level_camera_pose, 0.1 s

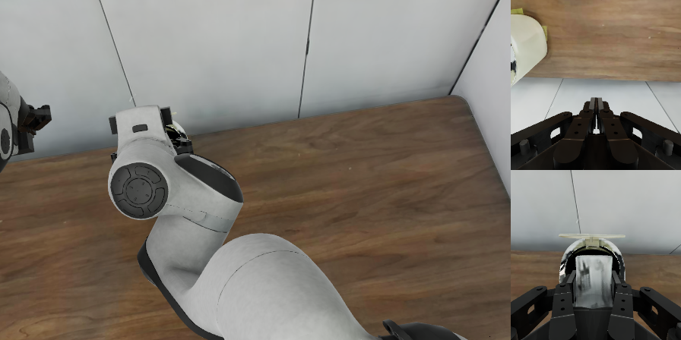R -178 843 498, -12 76 64, 98 -1 19, 37. L -396 803 507, -7 95 30, -98 0 -22, 1. Camera 1073, 0 88 47, 100 0 0
R455711374488576564598499519037 L401701377493595530402500478001

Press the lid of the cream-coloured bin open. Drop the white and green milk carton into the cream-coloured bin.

R454716378489579560598499520037 L401701377493595530402500478000
